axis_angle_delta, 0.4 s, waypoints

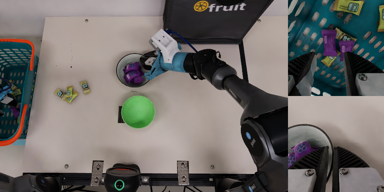R 429 -23 202, 39 65 -65, 76 -63 -18, 7. L 278 522 74, 1 0 -100, 62 -78 1, 41. Camera 109 -25 847, 27 1 -96, 0 -100 -1

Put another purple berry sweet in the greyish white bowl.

right position: 0.0 0.0 0.0; rotation: 0.74 0.65 0.14 0.1; gripper: 0.0
left position: 2.0 -2.4 -3.4; rotation: 0.08 0.01 1.00 4.0; gripper: 4.0
